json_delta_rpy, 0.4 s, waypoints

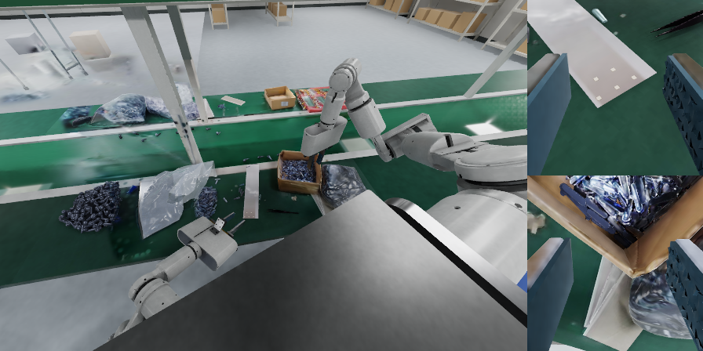R 380 -443 162, 0 0 -100, 4 -100 0, 40. L 350 -81 84, 38 -80 -47, -91 -42 -2, 40. Base. Head -28 52. Camera 54 -29 689, 55 -31 -78, -49 -87 0

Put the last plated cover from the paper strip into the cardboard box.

{"done": true}
